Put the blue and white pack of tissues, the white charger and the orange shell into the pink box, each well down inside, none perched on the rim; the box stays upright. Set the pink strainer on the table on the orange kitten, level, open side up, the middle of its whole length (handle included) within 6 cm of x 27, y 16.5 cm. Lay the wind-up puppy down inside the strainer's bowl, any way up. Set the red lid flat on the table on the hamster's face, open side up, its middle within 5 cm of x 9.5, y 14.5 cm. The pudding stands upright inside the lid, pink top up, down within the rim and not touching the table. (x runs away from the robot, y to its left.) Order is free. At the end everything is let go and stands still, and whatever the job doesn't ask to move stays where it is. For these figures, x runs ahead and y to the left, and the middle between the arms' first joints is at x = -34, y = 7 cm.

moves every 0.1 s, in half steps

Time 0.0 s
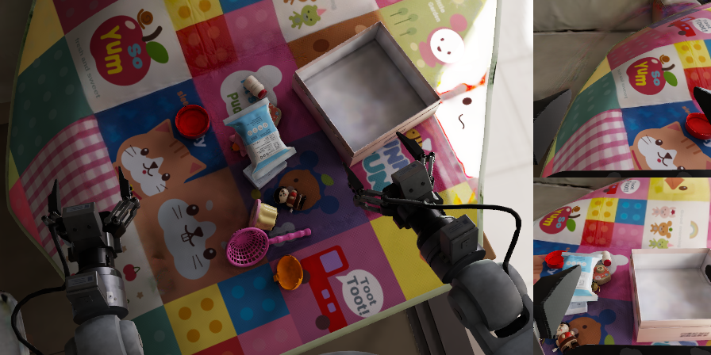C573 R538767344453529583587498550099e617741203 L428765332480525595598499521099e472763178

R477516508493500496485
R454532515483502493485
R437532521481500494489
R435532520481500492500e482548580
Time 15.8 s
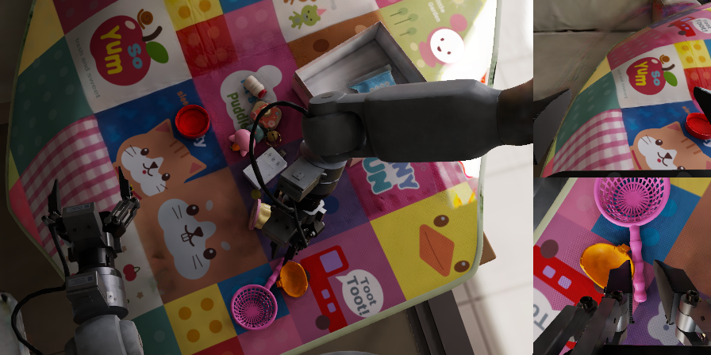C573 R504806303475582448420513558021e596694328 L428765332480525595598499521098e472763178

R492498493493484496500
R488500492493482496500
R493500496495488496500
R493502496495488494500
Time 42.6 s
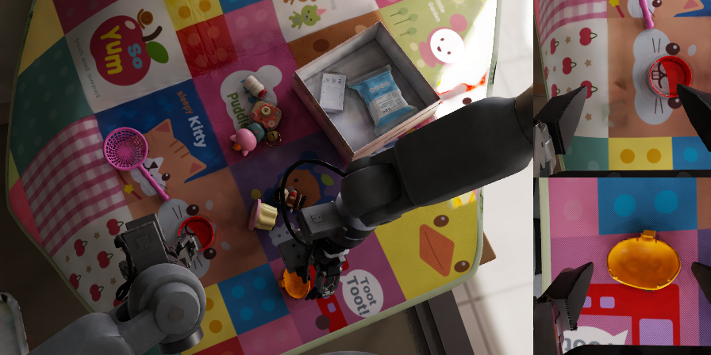C573 R512813296467590472465516592081e596677330 L454787305482589542592501538076e397710221

R497524495
R498510501500502500465e504514499
R499502504502502501465e509508498
R499500504500500500475
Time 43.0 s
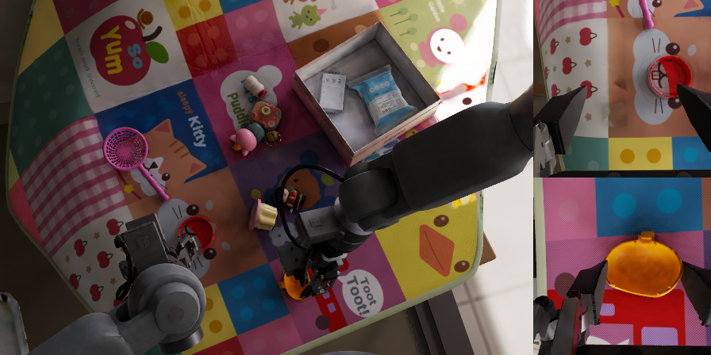C573 R511815295467590472466516593054e596680330 L454787305482589542592501538076e397710221

R501500502500500500489
hold
hold
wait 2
R503476505
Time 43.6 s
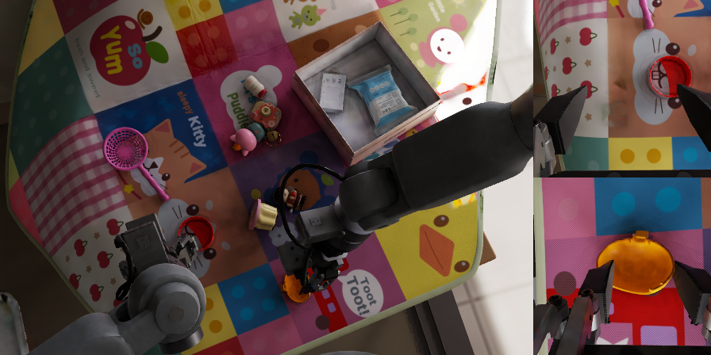C573 R512815296467590472466516593048e596679330 L454787305482589542592501538076e397710221

R504452507501500498500
R500464506
R498486501
hold
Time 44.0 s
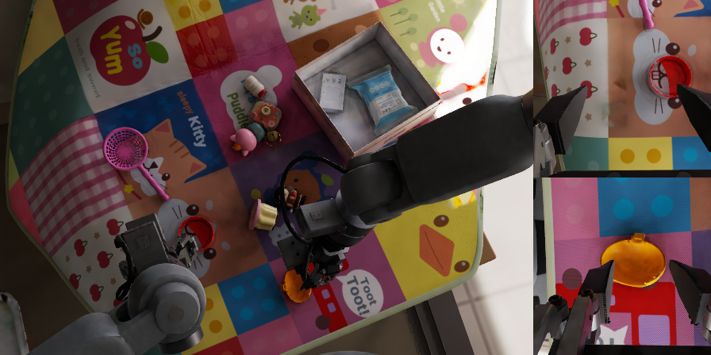C573 R512810297467590473466516593048e598675329 L454787305482589542592501538076e397710221

hold
hold
R504496495509504498537
R505494491519506499537
R505488476524506503527
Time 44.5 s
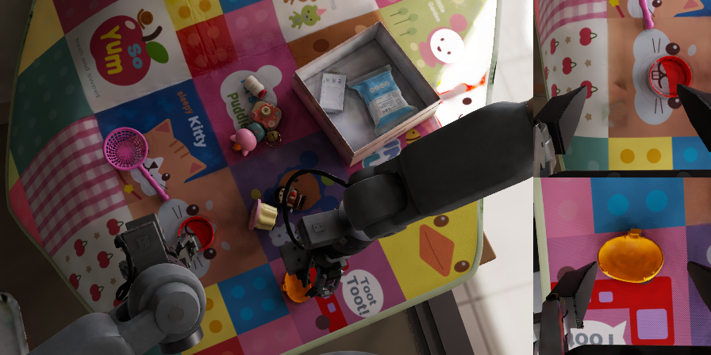C573 R513809297467593484470506595079e599676329 L454787305482589542592501538076e397710221

R508486473529508502509
R507496469529510502500e484516506
R501506469529508502500e459528511
R504524478523506501500
